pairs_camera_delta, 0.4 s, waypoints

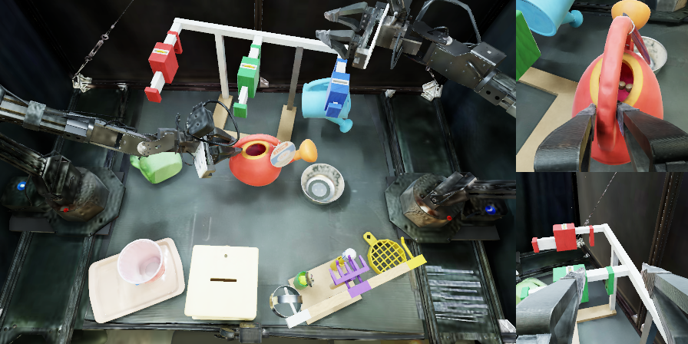R 137 -300 642, -91 -35 22, 41 -82 40, 48. L -51 -62 763, 87 -4 48, 26 87 -41, 15. Camera 840, 2 -45 -89

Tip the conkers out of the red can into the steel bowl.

R: position x=+19 y=+11 z=-37 rotation rx=-6.9 ry=+1.4 rz=+2.1 grip=+2 | L: position x=+6 y=+27 z=-42 rotation rx=-3.7 ry=+8.8 rz=-11.2 grip=-15
